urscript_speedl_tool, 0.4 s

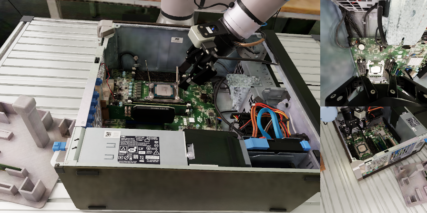R 93 414 490, -54 84 -3, 2 -2 -100, 60. Camera 492, 6 73 68, 100 -8 0

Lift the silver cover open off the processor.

speedl(in_tool([0.010, -0.001, -0.006, 0.00, 0.00, 0.00]), a=5)
rq_move(109)
